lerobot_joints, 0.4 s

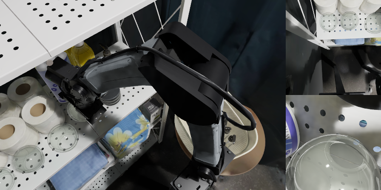R joints 23 109 70 -27 0 100, 400 -38 46, 38 15 -91, -90 -19 -40, 91. L joints 21 63 90 -91 10 19, 194 247 309, 47 -2 -88, -1 -100 2, 98. Camera 38 2 599, 40 -35 -85, -66 -75 0
{"right_j1.pos": 23.1, "right_j2.pos": 109.2, "right_j3.pos": 70.2, "right_j4.pos": -27.1, "right_j5.pos": 0.4, "right_j6.pos": 100.1, "right_grip.pos": 93, "left_j1.pos": 20.9, "left_j2.pos": 63.1, "left_j3.pos": 89.9, "left_j4.pos": -90.8, "left_j5.pos": 10.4, "left_j6.pos": 18.6, "left_grip.pos": 100}

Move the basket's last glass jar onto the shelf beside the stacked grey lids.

{"right_j1.pos": 22.3, "right_j2.pos": 109.8, "right_j3.pos": 71.0, "right_j4.pos": -26.1, "right_j5.pos": -0.1, "right_j6.pos": 99.1, "right_grip.pos": 87, "left_j1.pos": 20.9, "left_j2.pos": 63.1, "left_j3.pos": 89.9, "left_j4.pos": -90.8, "left_j5.pos": 10.4, "left_j6.pos": 18.6, "left_grip.pos": 100}
